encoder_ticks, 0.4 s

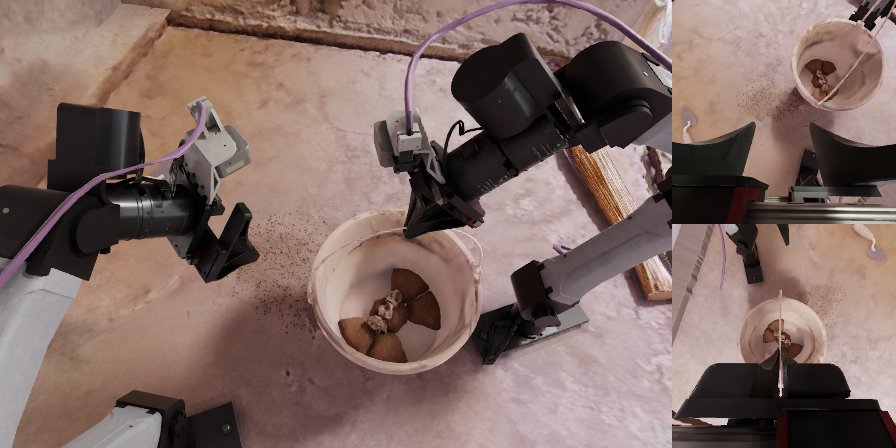R joints 72 61 86 -68 -4 -5, 66 -74 318, 16 71 -68, 98 -19 2, 2. L joints -30 56 73 -61 33 29, 156 127 292, 24 -78 -58, -96 -29 -1, 87. Camera -210 120 771, 56 -20 -81, -34 -94 0
2873,2742,3022,1278,2006,1988,2,1702,2682,2875,1351,2428,2376,87

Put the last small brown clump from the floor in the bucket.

2692,2798,3051,1315,1927,1916,0,1715,2691,2854,1354,2456,2398,87
